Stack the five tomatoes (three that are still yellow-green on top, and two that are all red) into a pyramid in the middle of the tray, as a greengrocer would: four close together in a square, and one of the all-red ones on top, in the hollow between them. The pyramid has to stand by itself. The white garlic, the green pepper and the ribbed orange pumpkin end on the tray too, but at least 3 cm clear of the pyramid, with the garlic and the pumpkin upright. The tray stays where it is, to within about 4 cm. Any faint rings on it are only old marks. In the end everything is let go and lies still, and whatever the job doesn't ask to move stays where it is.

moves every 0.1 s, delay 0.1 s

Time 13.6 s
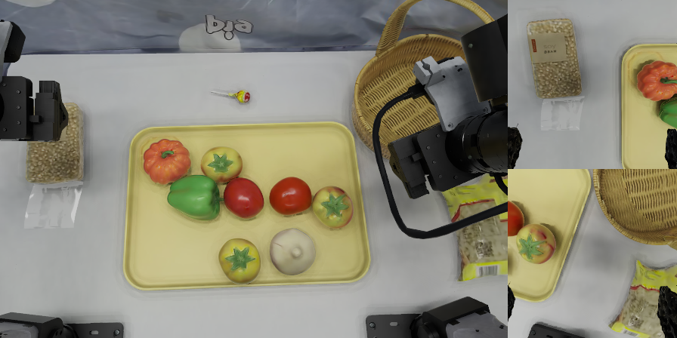C572 R555621297495596529591492541094 L430619306499595533600501502094

R482515482496495495500 L521521507494495501500
R474521477493491494500 L529526508493497501500
R483516483495495495500 L521522506494497501500
R483516486495495495500 L519522506494496501500
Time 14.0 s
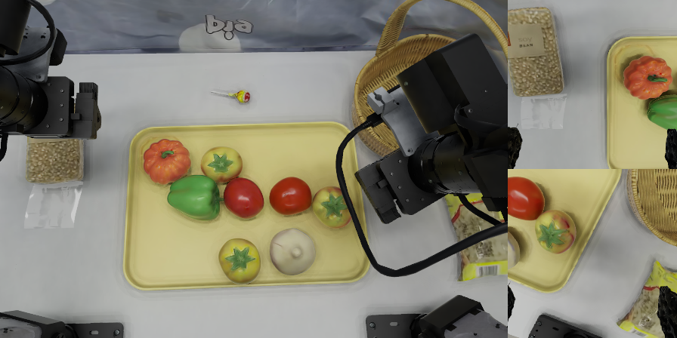C572 R546626291496597523585491553094 L439627308499597524600500502094

R480519485494494495500 L521522506494496501500
R472525481492491494500 L529526507492497501500
R481519487494494495500 L522521506494497501500
R480518488495494496500 L521519507494497500500
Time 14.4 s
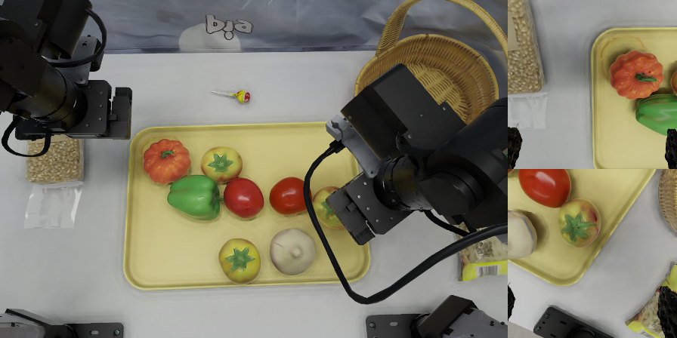C572 R539632285499599516578491562094 L447634310498599516600501502094

R477518486495493497500 L522518507495497499500
R470523481493489497500 L529522508493498499500
R478519486494493497500 L524516507495498499500
R479521486493493498500 L523515507496498498500
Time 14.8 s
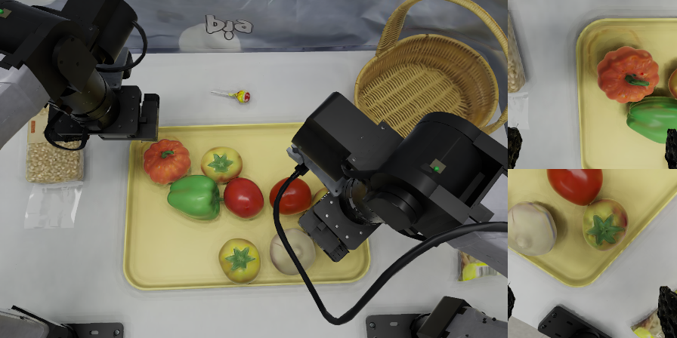C572 R531637281501599512570491570094 L453642311496600508600504503094

R477524485493492499500 L522516506496498497500
R473528481491490498500 L524520506495498497500
R478524484492492498500 L521517505495498497500
R484522488494494499500 L516514504496498497500
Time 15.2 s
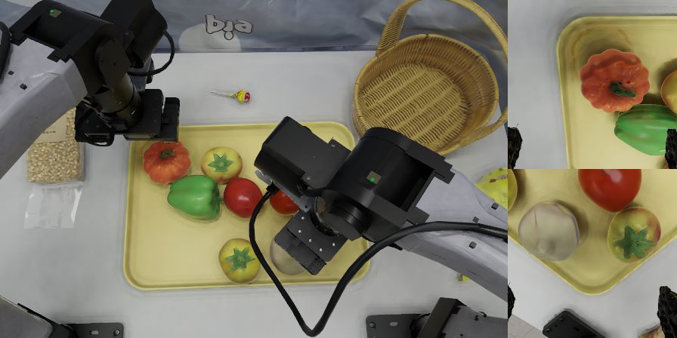C572 R525643278502600507564493576094 L457648312496600504600504503094

R490521490495495500500 L512510503498498497500
R493521490495495500500 L511510502498499498500
R494520491495495499500 L509511500498499498500
R494517492495494500500 L508513498497499499500
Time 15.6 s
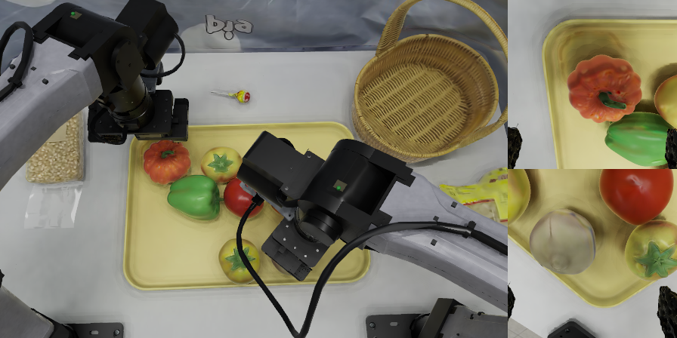C572 R521649277501600504561496579094 L460651314498600503600502504094

R495515493496494499500 L507512497496499499500
R496513492496495499500 L505514495495500500500
R496513492496495499500 L505515494495500500500
R497513492495495499500 L505514493495500500500
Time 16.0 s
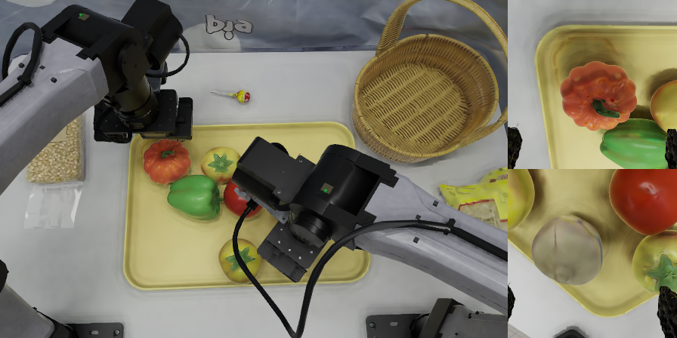C572 R520652276501600503559497580094 L461653315498600503600501504094

R498512492495495498500 L504513493495500500500
R499510492496496498500 L504511493495500500500
R500507492497497498500 L503510493495499500500
R501505492497497499500 L503509492495499500500
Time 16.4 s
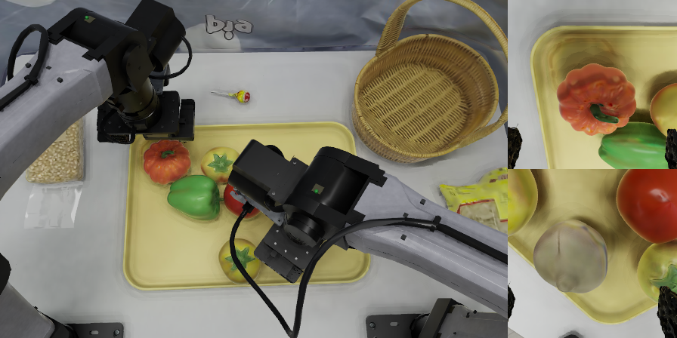C572 R519655276501600502558498582094 L461654315498600503600501504094

R502504493497497499500 L503508492495499500500
R503504493497498498500 L502508492495500500500
R503504493497498498500 L502508492496500500500
R503503493497498498500 L502508492496500500500
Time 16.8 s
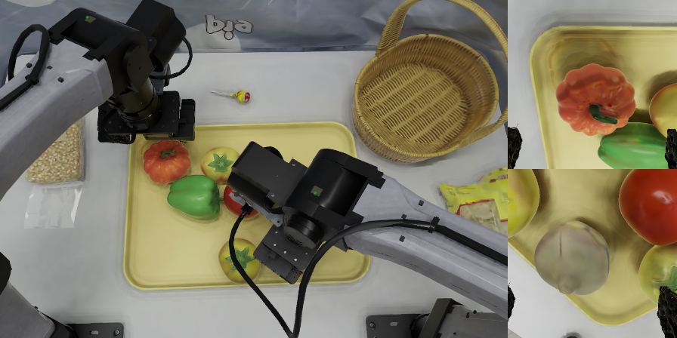C572 R518655276500600502557498582094 L461654315499600503600501504094

R503503493497498498500 L502508492495500500500
R503503493497498498500 L502506493496500500500
R503503493497498498500 L502506493496500500500
R503503493497498498500 L502506493496500500500
R503503493497498498500 L502506493496500500500
R503503494497498498500 L502506493496500500500
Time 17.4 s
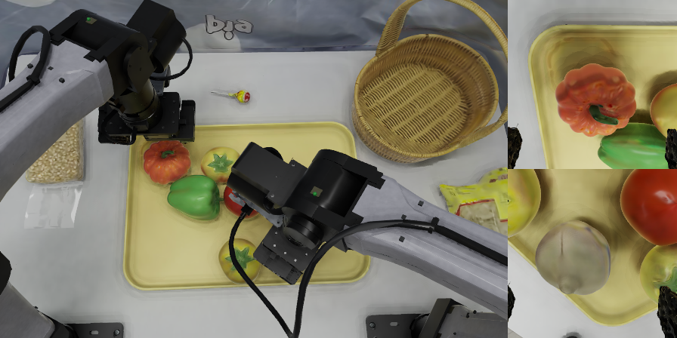C572 R518655276500600502557499582094 L461655315499600502600501504094

R503502496497499498500 L502506493496500500500
R504502497 L501505495497500500500
R504501497 L501503497
R504500498 L500501498
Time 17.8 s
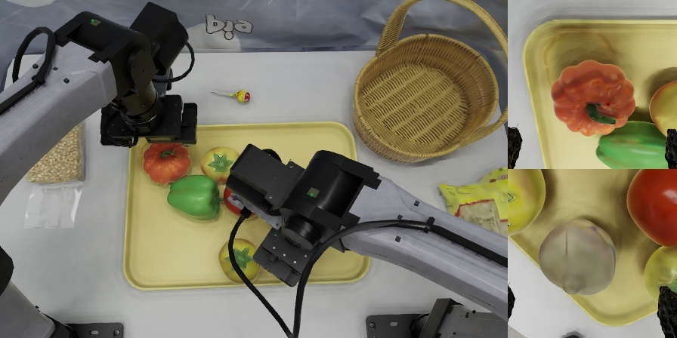C572 R518656275500600500555500583094 L462656314499600500600501504094

R504500498 L500501498
R504500498 L500501498
R504500498 L500501498
R504500498 L500501498
R504500498 L500501498
R504500498 L500501498
R503500499
hold
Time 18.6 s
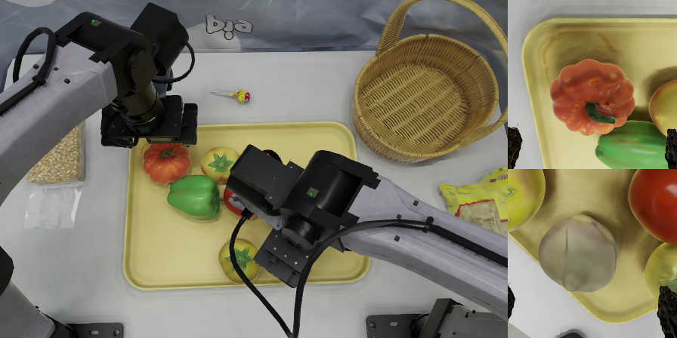C572 R519656274502600499555500583094 L462656314499600500600501504094

hold
hold
R499514497 L499514497
R498525494 L499526495
R495532493 L500531495
